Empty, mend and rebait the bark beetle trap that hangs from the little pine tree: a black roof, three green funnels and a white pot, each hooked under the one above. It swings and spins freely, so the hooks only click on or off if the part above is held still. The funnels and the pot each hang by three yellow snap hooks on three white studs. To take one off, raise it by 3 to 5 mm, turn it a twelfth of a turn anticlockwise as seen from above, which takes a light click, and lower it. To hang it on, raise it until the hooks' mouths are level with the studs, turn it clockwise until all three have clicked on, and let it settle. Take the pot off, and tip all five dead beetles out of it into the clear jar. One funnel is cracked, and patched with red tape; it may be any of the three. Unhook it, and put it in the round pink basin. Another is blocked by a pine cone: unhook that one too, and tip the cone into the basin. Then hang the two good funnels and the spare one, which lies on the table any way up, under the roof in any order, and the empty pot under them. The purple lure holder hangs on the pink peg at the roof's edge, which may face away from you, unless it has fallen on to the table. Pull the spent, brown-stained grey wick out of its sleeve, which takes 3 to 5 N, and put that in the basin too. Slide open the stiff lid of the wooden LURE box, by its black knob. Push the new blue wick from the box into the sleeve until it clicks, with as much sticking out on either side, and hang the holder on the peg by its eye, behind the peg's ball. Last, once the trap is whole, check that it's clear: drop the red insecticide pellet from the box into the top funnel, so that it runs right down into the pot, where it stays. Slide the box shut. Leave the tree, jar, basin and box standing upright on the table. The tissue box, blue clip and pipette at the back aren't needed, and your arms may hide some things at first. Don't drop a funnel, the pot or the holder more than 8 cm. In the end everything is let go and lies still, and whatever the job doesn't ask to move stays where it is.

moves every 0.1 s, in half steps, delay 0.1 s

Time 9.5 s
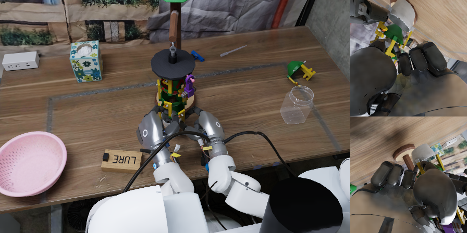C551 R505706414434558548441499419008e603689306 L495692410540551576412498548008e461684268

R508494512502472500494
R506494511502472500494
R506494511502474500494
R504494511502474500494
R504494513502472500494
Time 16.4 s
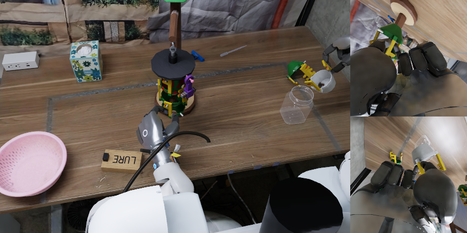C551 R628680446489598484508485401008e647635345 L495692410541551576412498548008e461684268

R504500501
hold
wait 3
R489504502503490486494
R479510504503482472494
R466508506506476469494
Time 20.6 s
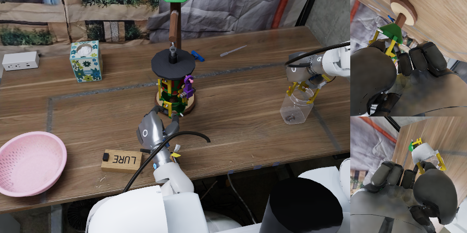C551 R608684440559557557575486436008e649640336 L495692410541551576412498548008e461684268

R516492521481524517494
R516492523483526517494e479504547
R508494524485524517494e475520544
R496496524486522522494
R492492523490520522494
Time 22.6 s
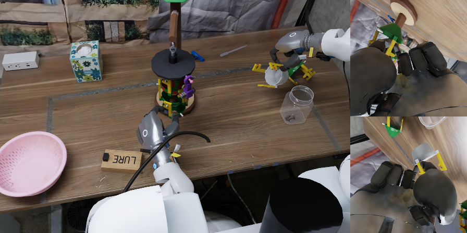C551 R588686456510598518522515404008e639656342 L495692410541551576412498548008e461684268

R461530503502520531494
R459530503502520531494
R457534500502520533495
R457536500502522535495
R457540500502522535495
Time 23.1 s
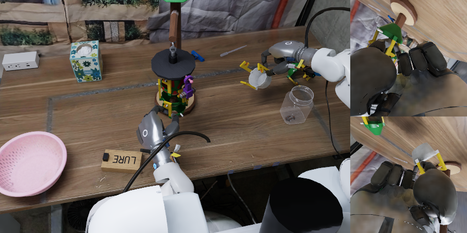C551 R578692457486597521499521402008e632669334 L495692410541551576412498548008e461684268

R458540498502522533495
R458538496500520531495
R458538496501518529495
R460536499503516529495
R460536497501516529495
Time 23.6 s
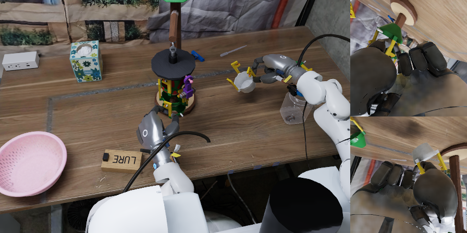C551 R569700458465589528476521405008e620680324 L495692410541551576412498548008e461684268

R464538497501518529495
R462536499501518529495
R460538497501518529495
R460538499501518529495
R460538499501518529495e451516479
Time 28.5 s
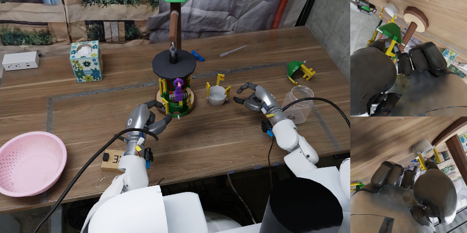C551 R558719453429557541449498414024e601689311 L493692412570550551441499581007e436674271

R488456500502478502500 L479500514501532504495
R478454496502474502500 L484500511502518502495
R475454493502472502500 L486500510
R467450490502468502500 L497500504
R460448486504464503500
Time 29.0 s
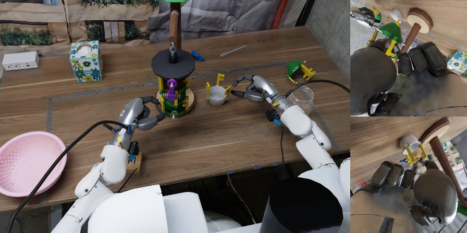C551 R552708451420555523470497405024e608687318 L489692414577551539455498589007e429670277

R454448485504464503500
R450450483502464502500
R467468490502478500500
R469470492502480500500
R460468484500472502500e509482550
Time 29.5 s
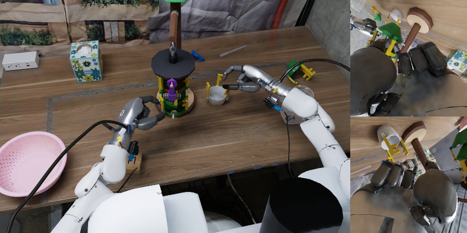C551 R542697447415553502497498400024e612683330 L489692414577551540455498589007e429670277

R454460483502468502500e505478560
R454462485502468500500
R454468483502470502500
R456468486502472502500
R460474486502476502500
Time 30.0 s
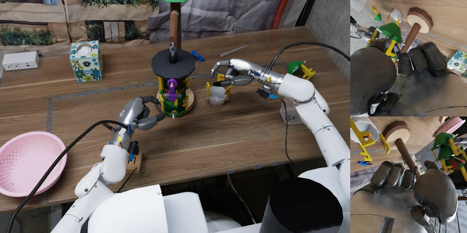C551 R531688442417551479524499403024e611679342 L489692414577551539456498590007e429670277

R460474486502476502500
R458476484500476502500
R462480487500480502500
R468482488502482502500
R476488489502486502500
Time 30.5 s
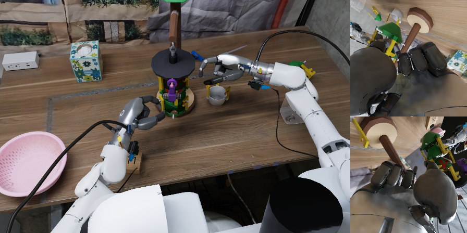C551 R522683438421550463543500409024e606674353 L489692414577551539456498590007e429670277

R479488494500490502500
R483492495500492500500
R485492493500492500500
R485492493500492502500
R485492495500492502500
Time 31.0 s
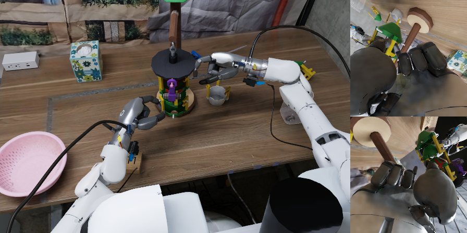C551 R518680436425549456550500414024e603672358 L489692414577551539456498590007e429670277

R485494495500492500500
R490494498
R496498499
R498500500
hold
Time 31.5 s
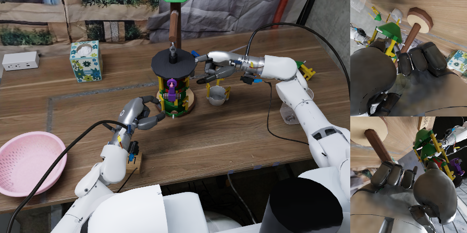C551 R516679435426549453554500416024e601671360 L489692414577551539456498590007e429670277

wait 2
R487498483500508500500
R479498472500516498500
R487502471500510498500
R486502475500506498500
R485500483498506498500
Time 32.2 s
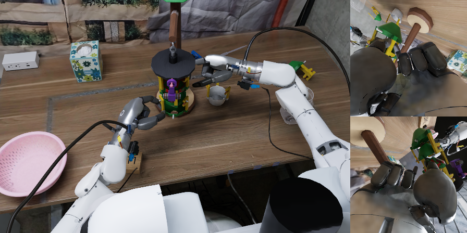C551 R512679431424550459548500412024e604676352 L489692414577551539456498590007e429670277

R483500481498506498500
R486500487
R488500490
R487500494
R485502491
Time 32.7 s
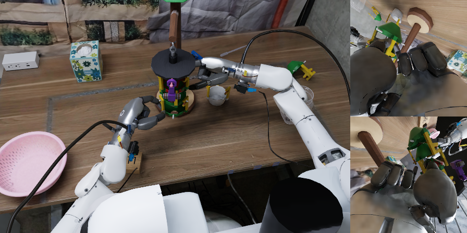C551 R509678428423550461545499411024e605679347 L489692414577551539456498590007e429670277

R487502494
R489502494
R493502497
R494502497
hold
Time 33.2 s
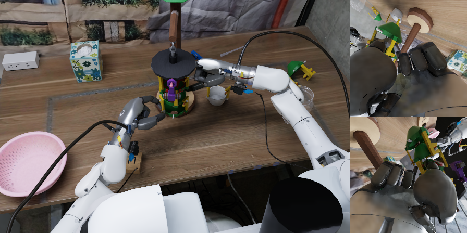C551 R506678427423550461545499411024e604679346 L489692414577551539456498590007e429670277

R500502500500500500474
R500502500500500500474
R500502500500500500494
R500502500500500500494
R500502500500500500494
hold
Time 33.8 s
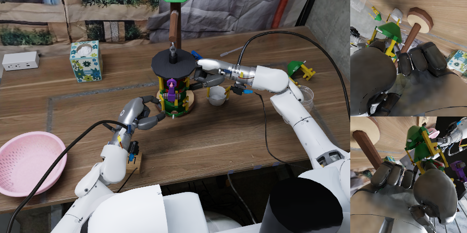C551 R506678427423550461545499411008e604679346 L490692414577551539456498590007e429670277

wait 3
L500498500
L500494500
L500492500
L500490500
L503490496502488500495
L505492493502476500495
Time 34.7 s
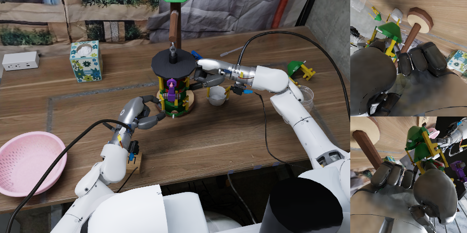C551 R506678427423550461545499411008e604679346 L489692414576551540454498589007e430670276

L510494488502472498495
L513496486500472498496
L514496488500472498496
L516496489500472498496
L518496489500472498496
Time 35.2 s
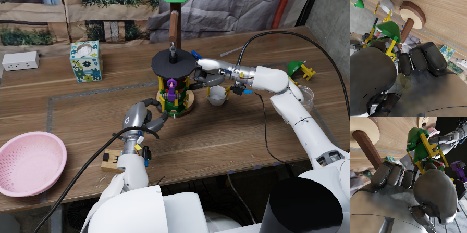C551 R506678427423550461545499411008e604679346 L490691413563551558434496575006e439675270

L518496489498472498496
L518496489499472496496
L520496492501472496496
L520502493500472498496
L520506493500474498496
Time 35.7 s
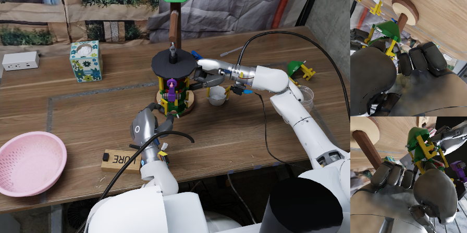C551 R506678427423550461545499411008e604679346 L492691411546552573417496555006e453682267

L517506495500480498496
L513502498500492498496
L508500499
L504500501
L504498501
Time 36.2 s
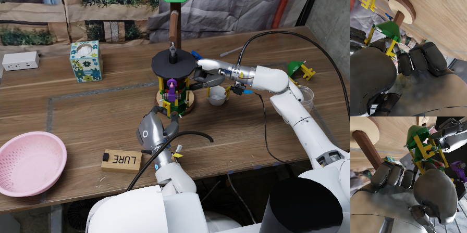C551 R506678427423550461545499411008e604679346 L494692410537551577411497545006e463685268

L504498501
L504498501
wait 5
L502514500
L500532500
L498556498
L496570497
L478558478e507492471
L456536461e497482451
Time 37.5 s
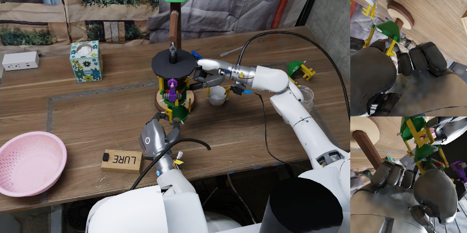C551 R506678427423550461545499411008e604679346 L495702410539550577412497547006e462684267

L441520446
L440514440
L454504453500500502496
L468512451500510502496
L476520445500518502496e464460451
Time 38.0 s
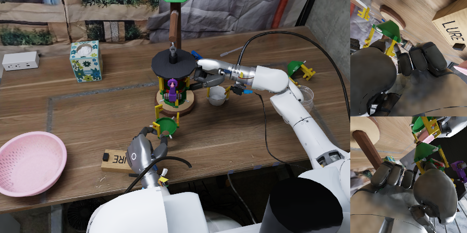C551 R506678427423550461545499411008e604679346 L486706399540551576412498548006e457678256

L489538439500526502496e457456457
L500552437500532502496
L497540461497522504496
L497536471497518504496
L507530475500518502496
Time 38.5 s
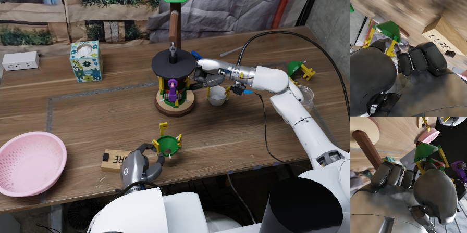C551 R506678427423550461545499411008e604679346 L486713387556550566425498566006e447670250

L505538472500518502496
L501522486502512502496
L497522493
L498522500e514510503
L498522500e516512503
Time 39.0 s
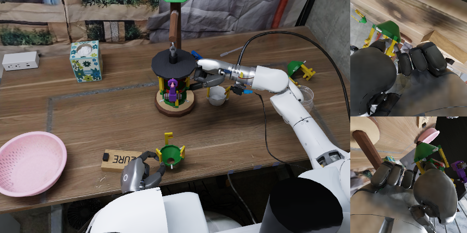C551 R506678427423550461545499411008e604679346 L488720382562551560432497573006e443669252

L496518501500500500496
L494514501
L498510502
L498510502
L498510502
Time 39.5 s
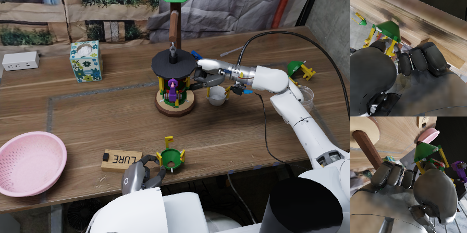C551 R506678427423550461545499411008e604679346 L488724382563551559432497574006e445671253

L498512502
L498506502500500500523
L498500502500500500523e511504498
L498498502500500500516e509502496
L494500501
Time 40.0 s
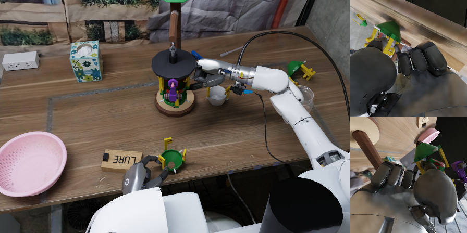C551 R506678427423550461545499411008e604679346 L488726382563550559433498574022e446672254

L494500501
L494500501
L494500501
L496500501
L496500501
L496500501
L496500501
L496500501
L496500501
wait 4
R500500500500500500521 L479500490
R500500500500500500521 L461500481
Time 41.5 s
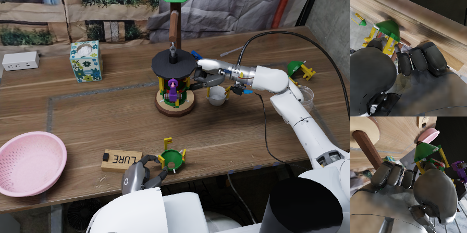C551 R506679427423550461545499411009e604679346 L487725382563550559433497574024e445671253

R500500500500500500515 L449498478500502502500
R498492500 L451496481500504502500
R524492513 L464478499500512500500
R548494525 L477464516500520500500
R554492526502508500500 L486450532502524500500
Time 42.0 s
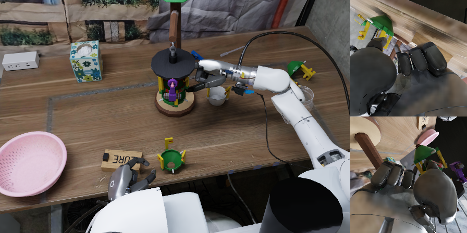C551 R509679428424550460546498411024e605679346 L478723379567551555437499578024e438666253

R542488516502516500500 L489446539502524500500
R524482490502526502500 L492444545502524500500
R515480474502536500500 L491444549504526501500e463490548
R507478461502538500500 L490440555504528501500
R504476458502536502500 L485442560502530500500
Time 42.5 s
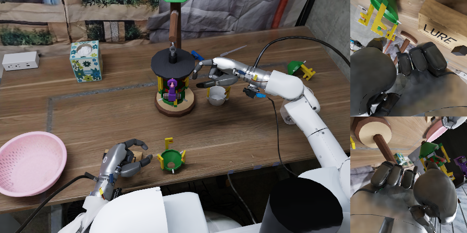C551 R517677429417551478525499403024e611682334 L476712388578550538456500590024e428662263

R500480469500522502500 L487456546504520501500
R499482471500520502500 L489458549504520501500
R502480478502526502500 L493458550500526500500
R499480471502524502500 L488454555502526500500
R497482471500524502500e494504434 L487448561504526501500
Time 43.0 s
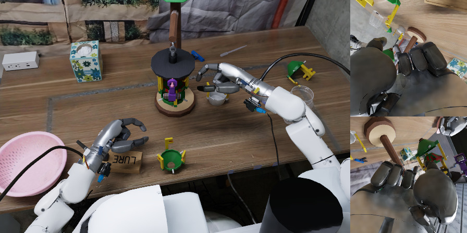C551 R518674423414552499501499400024e611686314 L474701399585549520476501597024e421662278

R499480471500528502500e490502431 L489450561502528500500
R495480471500522502500 L489452557504522501500
R494478466502526502500 L489450557504522501500
R498476467502532502500 L492454555502524498500
R490480468499520506500 L492462545504516501500
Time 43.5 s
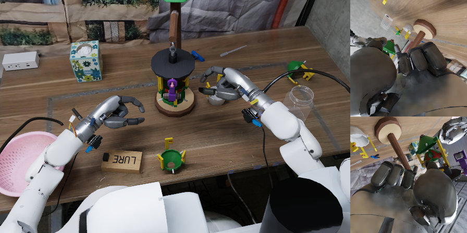C551 R519671419418553521476501403024e607687299 L472692410588548501499501600024e420663298

R490482468499520504500 L492466541504514501500
R498482475500528502500 L496470534500516500500
R489480470499520504500 L496474532502512500500
R486486475499514504500 L497472528502508500500
R493488482499512504500 L496478522500508498500
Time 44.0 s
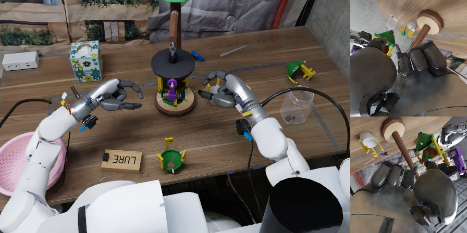C551 R519667413424552538456501410024e600686288 L471685417587548490511500599024e423662314

R493488484499510504500 L496480520502508498500
R496490489500508502500 L499484518502508500500
R496490491500508502500 L499486516500506500500
R498490491500508502500 L499484516500506500500
R496490491500508502500 L497486514502506500500
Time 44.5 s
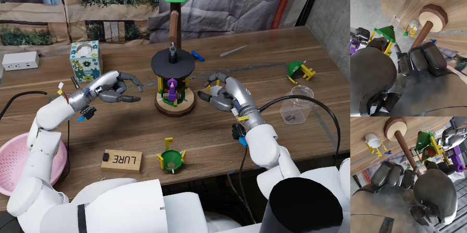C551 R519666411427552544448500414024e596686284 L470681421586548484518500598024e425661322

R498492491502508502500 L497486514502506500500
R495492493 L498492510
R496498497 L501494506
hold
hold
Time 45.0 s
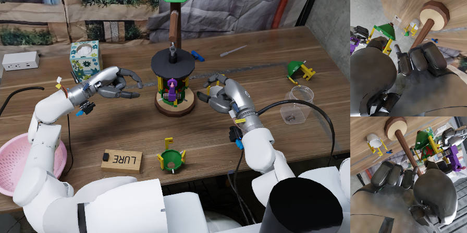C551 R519665409429552547445500417024e593685283 L470680423586548482521500598024e427660327

R500496502
R500496502
hold
R500496500
R500496500
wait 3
R484498511502496502500
R469498523501494504500
R478500520
R480498519
R476500518502498500500
R474500518
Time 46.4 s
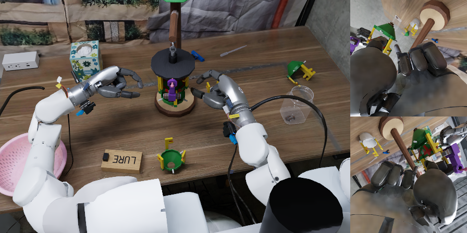C551 R514665413426550546447499415024e590687287 L470679423586548482521500598024e427660327

R479500512
R482500509
R484502509
R486502510
R488500510
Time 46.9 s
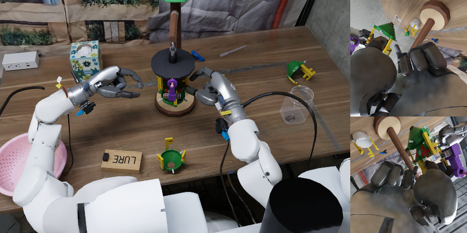C551 R509665416426549546447500415024e587688291 L470679423586548482521500598024e427660327

R491500504
R493500503
R493502503
R495502503
hold
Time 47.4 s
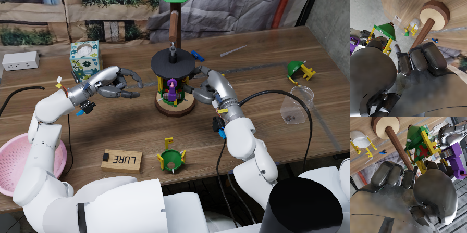C551 R507665417426549546448500415024e585689293 L470679423586548482521500598024e427660327

R500502502500498500474
R500502500500498500474
R500502500500500500494
R500502500500500498495
R500502500500500498495
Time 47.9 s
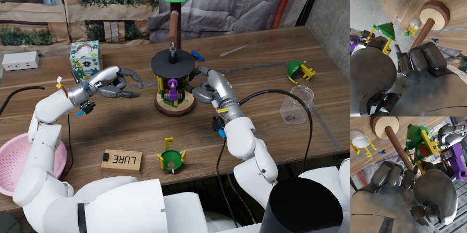C551 R507665417426549545448500415008e585689293 L470679423586548482521500598024e427660327

hold
hold
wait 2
R501502504500484500495
R502502511500470500495
R515502519500466498495
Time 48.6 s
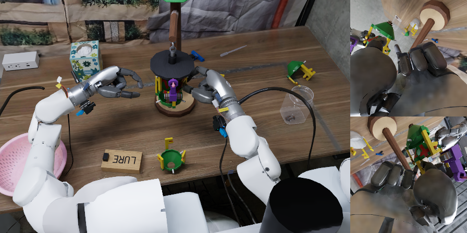C551 R506665417422549539455499411008e588689295 L470679423586548482521500598024e427660327

R518500524502468498495
R518500526503468496495
R515500527503468496495
R513500527503466496495 L521500494502496500500
R511502527502468498495 L543498486502492502500
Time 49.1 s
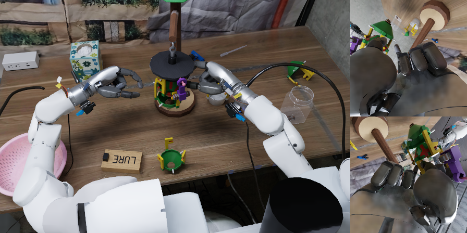C551 R506665420413549511486499401008e600689308 L471679423586548483520499598024e426660326

R512502523502482498495 L536502480
R509502516 L533504478500498502500
R503500505 L533502486
L535500484502498502500
L520502490
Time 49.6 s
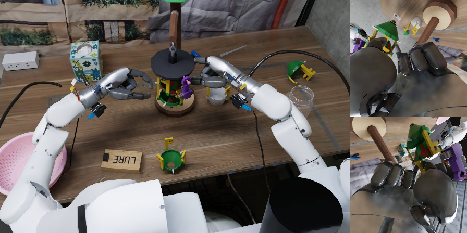C551 R507665423413549502498500400008e604688316 L480679420586550487516499599024e423661317

L514502492
L515502495
L517502495
L515502495
L513502496
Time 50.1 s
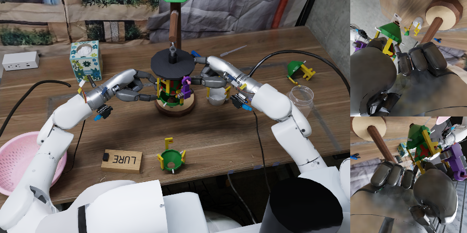C551 R507665423413549502498500400008e604688316 L484679419586550487516498599024e422661314

L515502497
L511502498
L509502498
L504502499
hold
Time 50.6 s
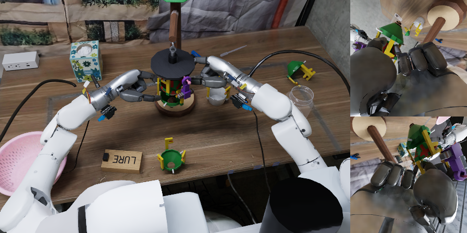C551 R507665423413549502498500400008e604688316 L487679419586550487516498599024e422662313

L500502500500498500474
L498502500500498500474
L498502498500500502495
L498502498500500502495
L498502500500500500495
